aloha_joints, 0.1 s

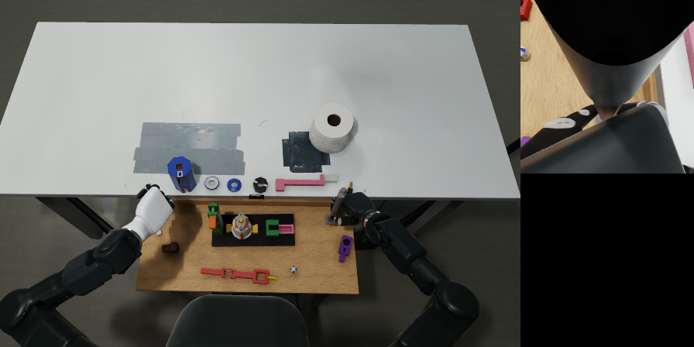R joints -52 -52 66 16 -6 2 9, 498 -234 25, -2 61 -79, 100 2 -1, 15, tips -18 96 192, -10 128 185, -19 101 133, -40 110 125, -61 122 120. L joints -45 63 -38 -35 65 -4 -50, 438 263 177, 26 23 -94, 67 -75 0, 24, tips 61 97 162, 52 155 157, 50 112 118, 72 114 107, 94 120 97. Camera 77 -37 1145, 44 2 -90, 5 -100 0
[-0.781, 1.093, -0.662, -0.608, 1.134, -0.072, -0.871, 0.24, 0.061, 0.097, 0.162, 0.052, 0.155, 0.157, 0.050, 0.112, 0.118, 0.072, 0.114, 0.107, 0.094, 0.120, 0.097, -0.900, -0.911, 1.157, 0.275, -0.098, 0.043, 0.151, 0.16, -0.018, 0.096, 0.192, -0.010, 0.128, 0.185, -0.019, 0.101, 0.133, -0.040, 0.110, 0.125, -0.061, 0.122, 0.120]

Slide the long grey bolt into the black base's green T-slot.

[-0.781, 1.093, -0.662, -0.608, 1.134, -0.072, -0.871, 0.28, 0.061, 0.097, 0.162, 0.052, 0.154, 0.157, 0.050, 0.112, 0.118, 0.072, 0.114, 0.107, 0.094, 0.120, 0.097, -0.921, -0.895, 1.157, 0.142, -0.100, 0.182, 0.172, 0.00, -0.018, 0.096, 0.192, -0.010, 0.128, 0.185, -0.019, 0.101, 0.133, -0.040, 0.110, 0.125, -0.061, 0.122, 0.120]
